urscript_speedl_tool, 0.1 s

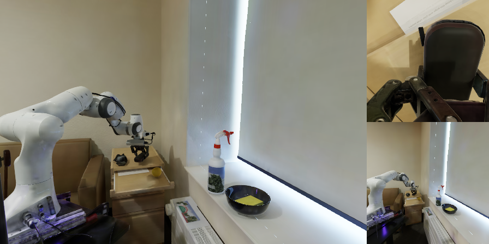R -324 471 1483, 4 98 18, -98 1 19, 63. Camera 479, 0 13 99, 100 -1 0

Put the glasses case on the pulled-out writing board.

speedl(in_tool([0.000, 0.000, 0.000, 0.00, 0.00, 0.00]), a=5)
rq_move(187)
